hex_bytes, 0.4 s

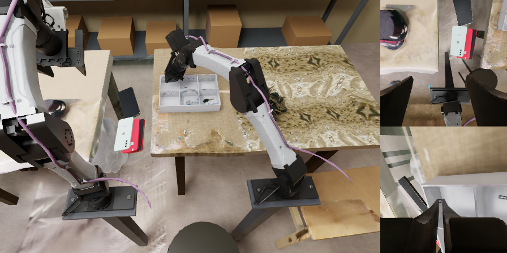R -87 727 722, -39 81 44, 86 49 -15, 5. L -340 473 498, -5 88 47, 100 1 8, 87. Camera 777, 1 83 55, 100 -1 0

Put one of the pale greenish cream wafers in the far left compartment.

7D983A86D8148057FAFE5800800800800800800000
